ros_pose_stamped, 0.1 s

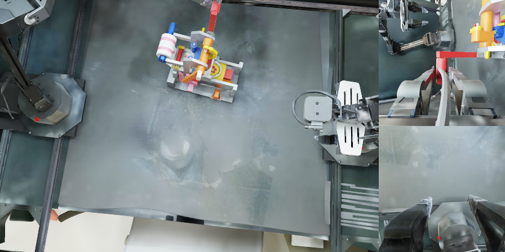R -38 -274 239, 2 24 -97, 100 1 2, 50. L 224 -2 293, -42 -82 -40, 5 41 -91, 18. Camera -196 22 919, 19 1 -98, 9 -100 1
right_pose: {position: {x: -0.0379, y: -0.2737, z: 0.2394}, orientation: {x: -0.698, y: -0.706, z: -0.090, w: 0.078}}
right_gripper: {position: 0.0496}
left_pose: {position: {x: 0.2245, y: -0.0021, z: 0.2925}, orientation: {x: -0.138, y: -0.824, z: 0.525, w: 0.164}}
left_gripper: {position: 0.0178}

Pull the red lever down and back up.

right_pose: {position: {x: -0.0378, y: -0.2738, z: 0.2392}, orientation: {x: -0.698, y: -0.706, z: -0.091, w: 0.078}}
right_gripper: {position: 0.0492}
left_pose: {position: {x: 0.2295, y: 0.0189, z: 0.2874}, orientation: {x: -0.136, y: -0.817, z: 0.537, w: 0.161}}
left_gripper: {position: 0.0000}
